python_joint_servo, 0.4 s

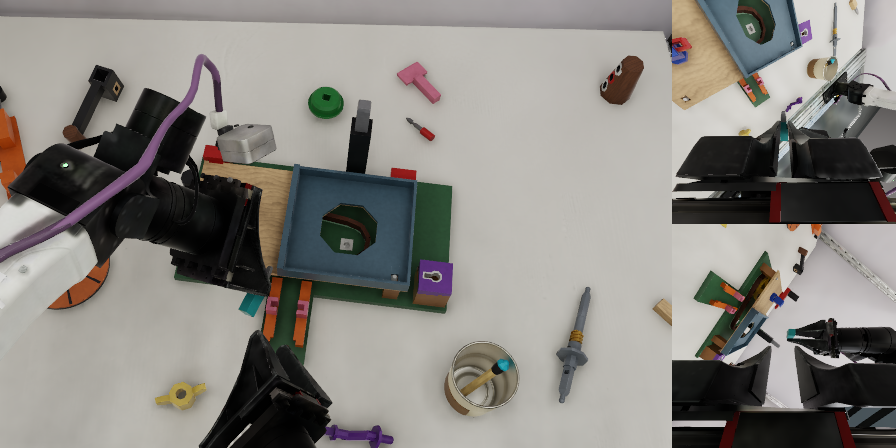R joints 87 91 57 -7 50 -84, 177 60 183, 79 44 -43, 12 59 80, 38. L joints -27 88 80 -55 31 -11, 255 73 191, 11 -64 -76, -42 -73 54, 12. Camera -12 22 863, 44 -4 -90, -1 -100 4
right.servo_j([1.512, 1.583, 0.988, -0.120, 0.876, -1.470])
right.gripper.move(0.038)
left.servo_j([-0.468, 1.542, 1.393, -0.953, 0.541, -0.200])
left.gripper.move(0.012)

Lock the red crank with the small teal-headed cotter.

right.servo_j([1.505, 1.579, 1.012, -0.096, 0.907, -1.477])
right.gripper.move(0.037)
left.gripper.move(0.000)
